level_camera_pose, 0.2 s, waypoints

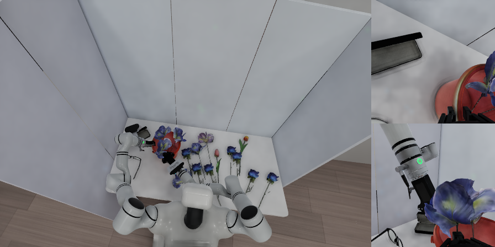R -128 1178 512, -61 22 76, 77 -7 64, 0. L -207 1204 577, 33 89 33, 92 -38 11, 21. Camera 1361, 1 85 53, 100 -1 0
R468795378439522576577493564000 L448801394533589533592462511021

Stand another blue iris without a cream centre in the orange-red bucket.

R468795377438522575576494564000 L448801394533589533592462511000
